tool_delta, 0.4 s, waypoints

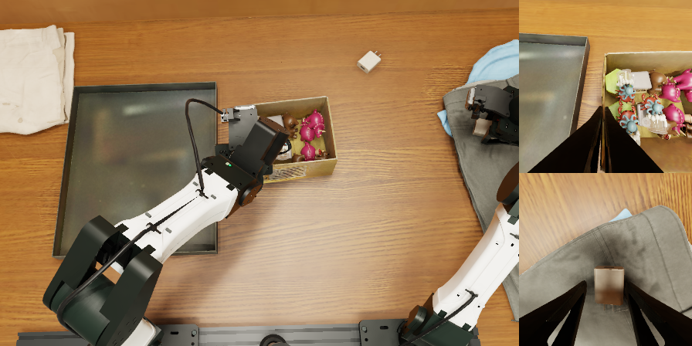R 484 851 408, -15 99 7, 32 -2 95, 54. L -39 808 352, -6 76 65, 100 1 8, 5. Camera 898, -1 94 34, 100 1 0

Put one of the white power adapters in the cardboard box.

R498497516503500503446 L500500500500500500495
